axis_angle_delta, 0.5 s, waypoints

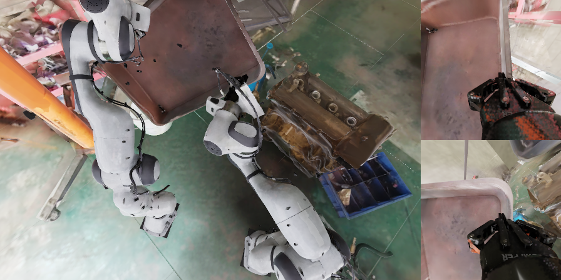R 552 41 677, 99 -7 -15, -16 -67 -73, 5. L 590 484 782, 63 24 -73, 44 67 60, 5. Camera -4 0 1355, 36 12 -93, 31 -95 0

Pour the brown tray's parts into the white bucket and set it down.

right position: -0.2 0.5 0.1; rotation: 0.83 -0.18 0.52 0.7; gripper: 0.0
left position: 0.0 0.0 0.4; rotation: 0.22 -0.82 -0.54 0.7; gripper: 0.0
